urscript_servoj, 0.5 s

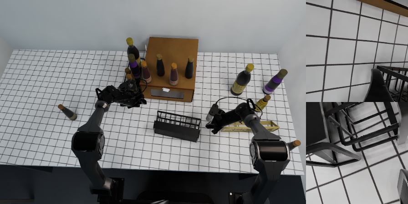R joints 4 114 -67 46 58 -86, 342 -153 45, -6 57 -82, 86 -39 -33, 0. L joints -2 110 -78 -41 57 12, 414 197 116, 22 -51 -83, 12 -83 54, 38. Camera -6 2 1029, 42 13 -90, 11 -99 -10
servoj([0.0744, 1.9904, -1.1730, 0.7976, 1.0117, -1.5064]) # right
rq_move(255) # right
servoj([-0.0326, 1.9180, -1.3619, -0.7080, 0.9903, 0.2133]) # left
rq_move(158) # left

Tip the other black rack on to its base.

servoj([0.0778, 2.0016, -1.1869, 0.8058, 1.0423, -1.5141]) # right
servoj([-0.0176, 2.0785, -1.3167, -0.9083, 1.1084, 0.2963]) # left
rq_move(154) # left
